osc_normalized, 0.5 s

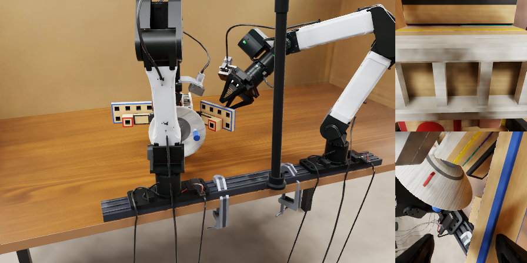R 142 38 191, -6 77 -63, 49 -53 -69, 50. L 215 184 163, -2 1 -100, -97 25 2, 63. Camera -722 420 517, 87 -30 -40, -33 -95 -1

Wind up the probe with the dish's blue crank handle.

[-0.111, 0.214, 0.008, 0.001, 0.009, -0.331, -0.05, 0.000, 0.000, 0.000, 0.000, 0.000, 0.000, 0.52]
